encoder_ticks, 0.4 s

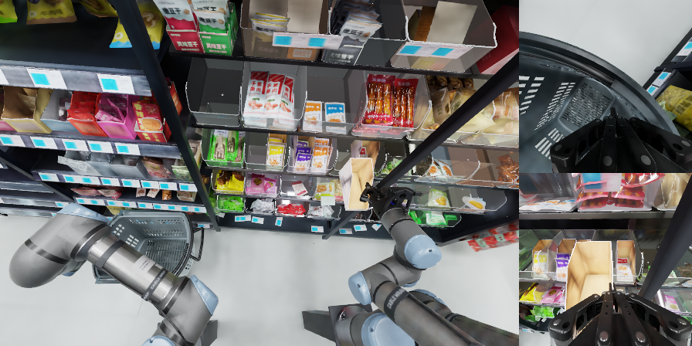R joints -73 -74 -156 20 71 10, 455 -401 930, 88 -7 -46, -8 -100 0, 2. L joints -33 -163 -81 -26 90 -65, 489 803 368, 1 0 -100, 85 52 1, 0. Camera 110 67 1629, 52 -8 -85, -8 -100 4
1216,1203,278,2281,2860,2160,2,1668,197,1128,1749,3070,1306,0

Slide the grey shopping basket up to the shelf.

1245,1307,255,2170,2887,2158,0,1656,205,1102,1768,3054,1230,0
